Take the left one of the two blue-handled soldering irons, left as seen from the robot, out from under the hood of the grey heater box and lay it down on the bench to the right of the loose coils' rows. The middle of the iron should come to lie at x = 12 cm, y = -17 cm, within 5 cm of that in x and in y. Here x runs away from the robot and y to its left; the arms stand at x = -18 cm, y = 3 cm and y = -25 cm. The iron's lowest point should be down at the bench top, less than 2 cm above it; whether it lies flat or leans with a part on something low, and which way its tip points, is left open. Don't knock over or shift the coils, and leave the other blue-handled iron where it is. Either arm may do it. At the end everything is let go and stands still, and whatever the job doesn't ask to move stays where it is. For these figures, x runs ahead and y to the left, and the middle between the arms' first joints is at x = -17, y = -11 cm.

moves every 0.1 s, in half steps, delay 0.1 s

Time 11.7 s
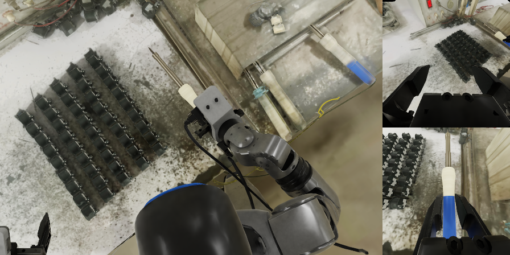C580 R507728298452567556576501564021e561704248 L430697244501560580600499499082e454695187

R479530496
R479522496499496499490
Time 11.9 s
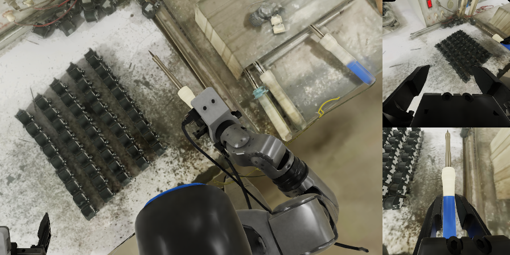C580 R507732298454569556577500564021e560704248 L430697244501560580600499499082e454695187

R479516496
R482512496500496500490
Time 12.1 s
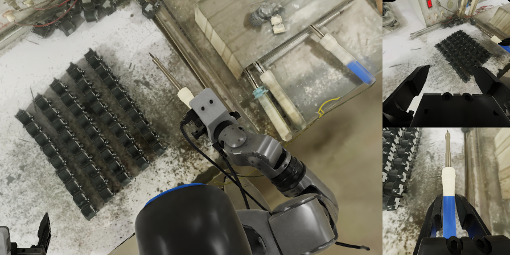C580 R507734297455571555577500564021e560705248 L430697244501560580600499499082e454695187

R480508497
R482508496500496500490
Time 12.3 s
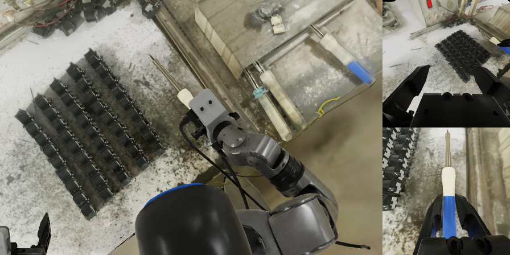C580 R507736297456571554577500564021e560705248 L430697244501560580600499499082e454695187

R479508496
R479506496
